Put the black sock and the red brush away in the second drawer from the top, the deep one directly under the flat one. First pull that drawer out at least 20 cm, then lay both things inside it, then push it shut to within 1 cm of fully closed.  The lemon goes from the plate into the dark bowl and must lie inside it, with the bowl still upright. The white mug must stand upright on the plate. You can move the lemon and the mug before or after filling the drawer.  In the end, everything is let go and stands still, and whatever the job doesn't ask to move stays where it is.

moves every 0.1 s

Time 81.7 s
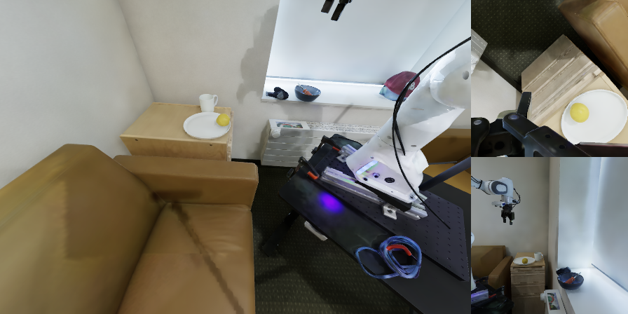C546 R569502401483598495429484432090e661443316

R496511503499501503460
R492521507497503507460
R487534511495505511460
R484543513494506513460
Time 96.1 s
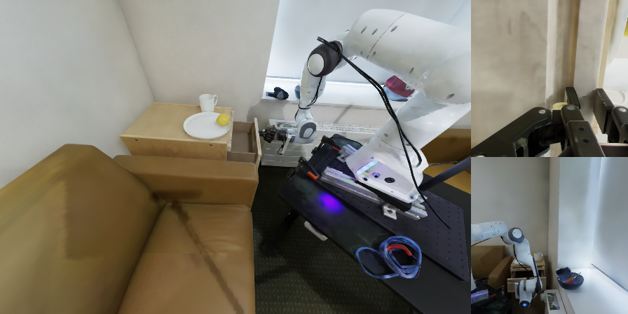C546 R546637442400500506500400501021e595521413

R533499498501497501490
R529499498501496501490
R527499498501496502490e519505508
R521499498501496502490e517505507
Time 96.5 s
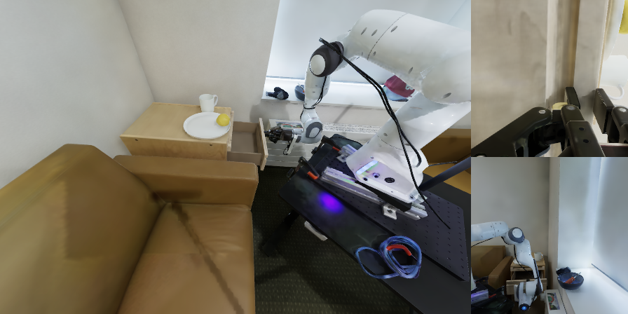C546 R554637442400501506499400501021e598521415

R520499498501496502490
R518499498502496502490
R517499498502496502490
R515499498502496502490
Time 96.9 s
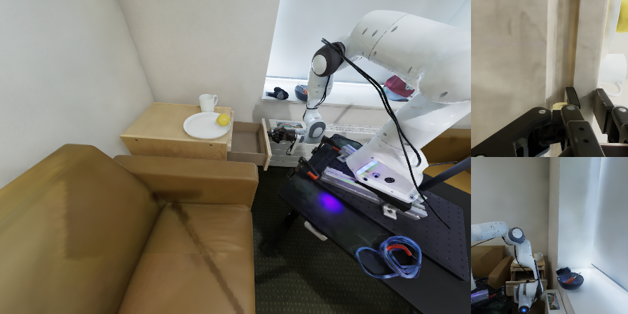C546 R559637442400502506498400501021e601521416

R514499498502497502490
R513499498502497502490
R513499498502496502490e514505505
R514499498502496502490e516505506
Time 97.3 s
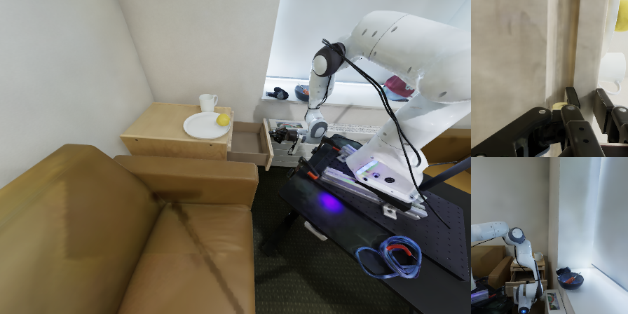C546 R562637442400502506498400501021e603522417

R512499498502496502490
R509499499502496502490
R504499499502496502490
R501499499502496502490
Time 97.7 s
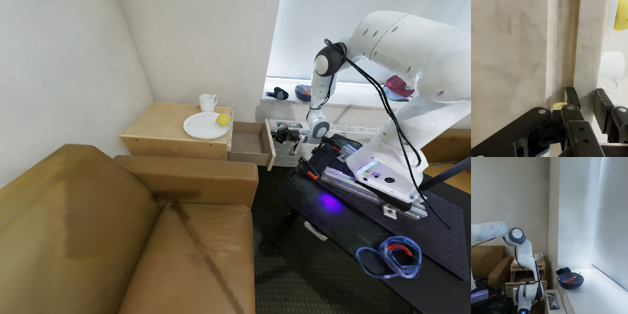C546 R564637442400502506498400501021e605522418

R500499499502496502490
R500499499502496502490
R500499499501496502490
R500499499501497502490
R500499499501498502490
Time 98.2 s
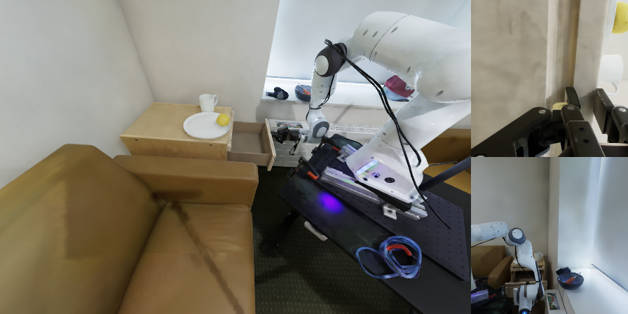C546 R565637442400501504499400501021e606522418

hold
hold
R499499499500500502514
R499499499500500502511
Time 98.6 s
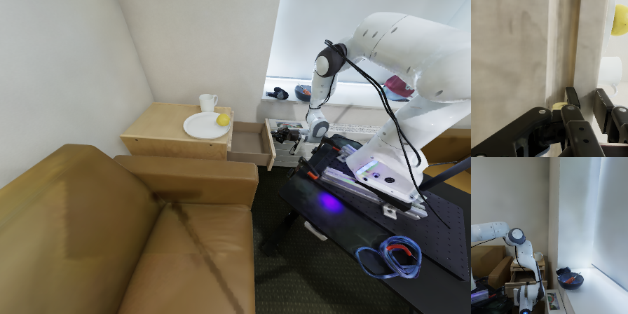C546 R565636441400500503500400500025e606522418

R499499499500500501511
R500502500
R500504500
R500504500
R500504500
R500504501
R500504501
R499504501
R499504501
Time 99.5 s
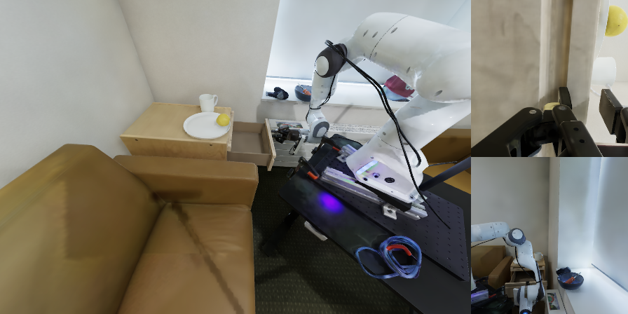C546 R565635441400499503501400500032e607523418

R507499501500500499528
R515494501500500498528
R520479503501501493525
R522463507502502488516
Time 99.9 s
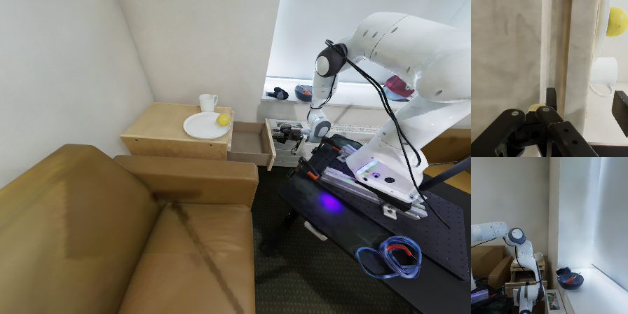C546 R568635441400501502499400500057e606519418

R521441511504502481507
R517424513504502475500
R513414513504503470500e476361455
R505430507502503477500e484387459
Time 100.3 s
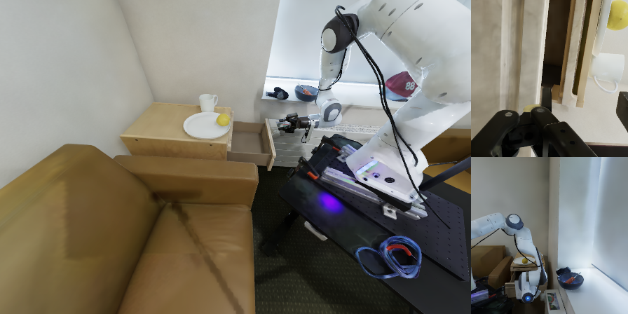C546 R574619447402522503478403494060e601497413

R505427504501505478500
R511429504501506477500
R519425508502506474500
R521422515502506475500
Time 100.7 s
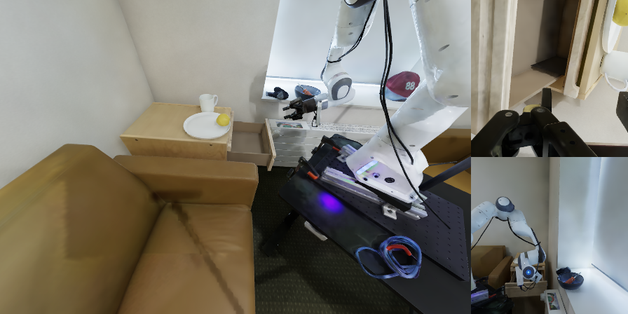C546 R578601449411545504454412490060e598470398

R521421518502507477500
R521431520502507480500
R523441521502507482500
R525452524502507484500e543458455
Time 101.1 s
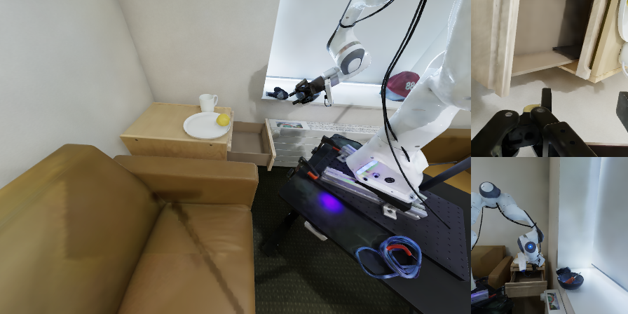C546 R585584456424564508435425488060e605450380

R527459527502506485500e539468465
R529465530503506485500
R531468535503506485500
R531472540503506484500
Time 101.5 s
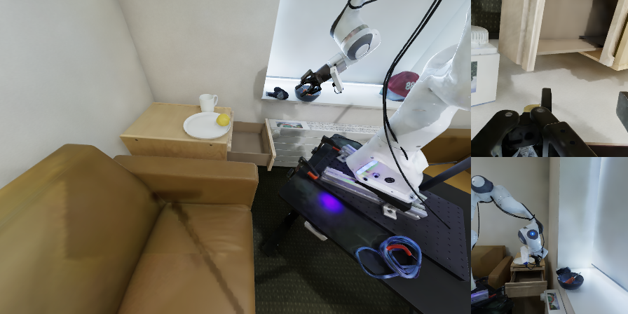C546 R594576462436576512423437488060e613444373

R531476542503506484500
R532481544503505484500
R533486545504505483500
R535490547504505482500
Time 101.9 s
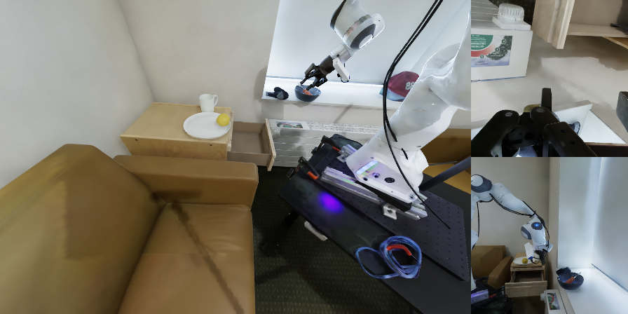C546 R604572472448584515415450487060e613443373

R536495548503505481500
R536498549503505481500
R537499550503506480500e472521521
R538500550503506480500e473523522
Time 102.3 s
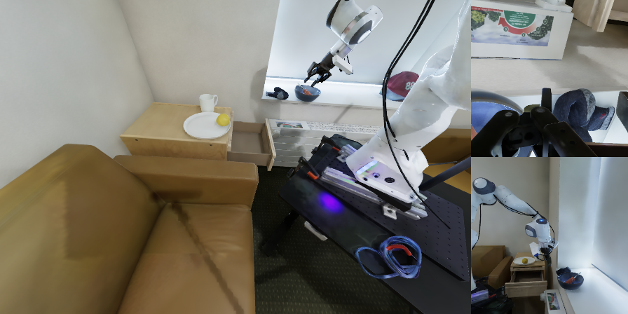C546 R614572482463591519407465487060e607447376

R539499550504505480500
R537499550504505481500
R533499547504505483500
R526499541503505486500
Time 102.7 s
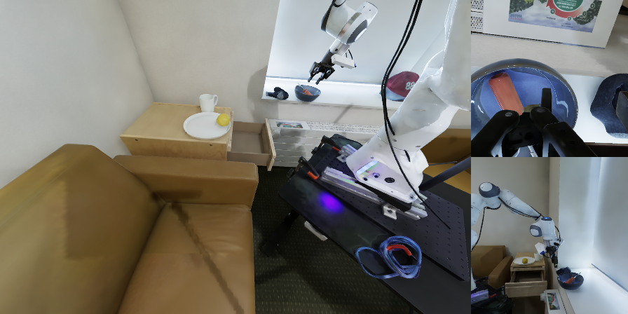C546 R624572492479595521403481487060e602452382

R522498536503504488500
R518497533503504489500
R516496530503504491500
R513495528503504492500
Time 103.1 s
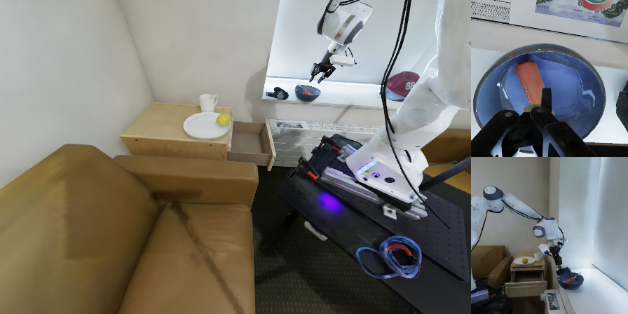C546 R630573498488597522401491488060e598457385

R509494523503504494500
R508494522503504495500
R507493521503504496500
R507493521504504496500
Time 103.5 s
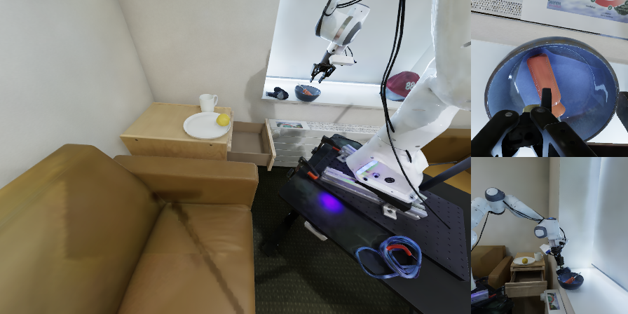C546 R632574500492597523401495488060e596459387

R508493521504504495500
R506493519503503496500
R504493518503503496500
R503493517503503497500
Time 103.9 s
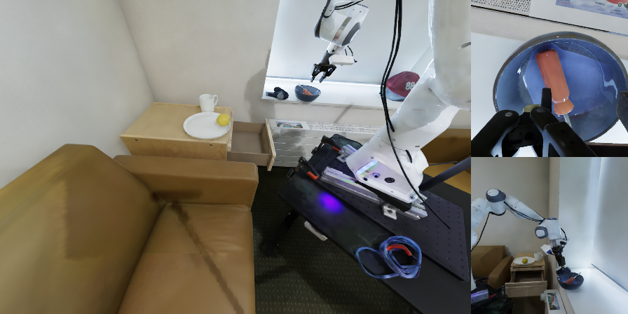C546 R634574502495597523401498488060e596461388

R502493516503504498500
R501492515503504498500
R501492514503503499500
R500492513503503499500e503500502
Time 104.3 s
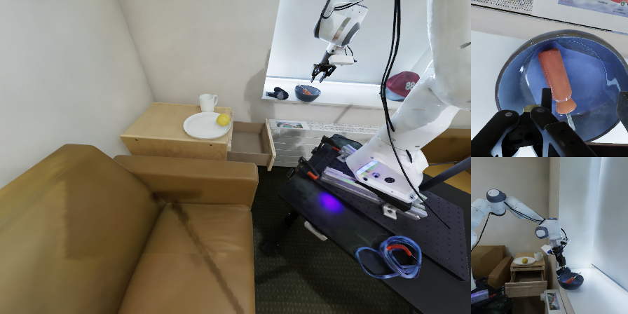C546 R634574503496597524401499489060e595461389

R500492513503503499500
R499493511502503499500
R498496508
R498499504
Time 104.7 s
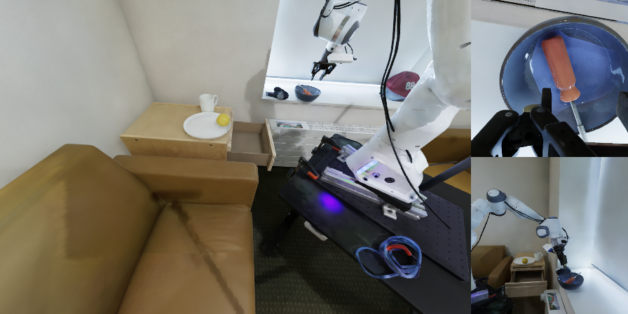C546 R634572506498597526400500491060e596461389

hold
hold
hold
hold
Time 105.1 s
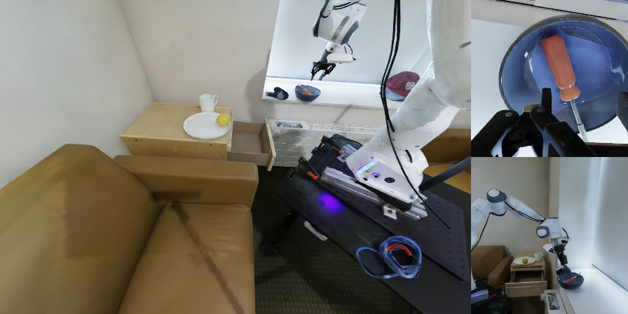C546 R634572506498597526400500492060e596462390

hold
R502509503500493500500
R504518507500486500500
R507529512500478500500
R510535516501473501500
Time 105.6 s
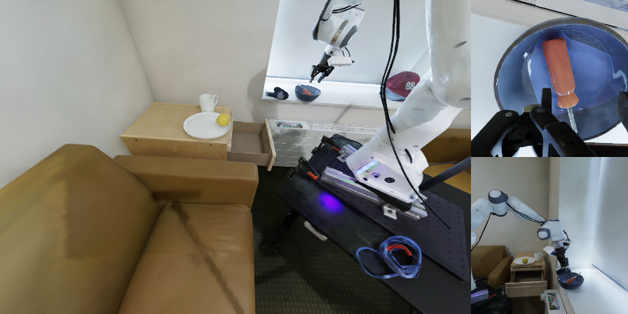C546 R635577507496597524402501479060e599463393

R509538519502472501500
R506539520502473501500
R502529516502480501500
R497527514501487502500
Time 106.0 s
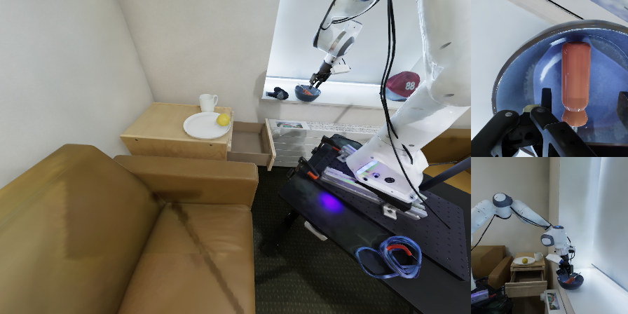C546 R639588511491597523409501459060e603469401

R494524512501492502500
R493523511501495502500
R494520509501496502500
R495517508501497502500e503513510
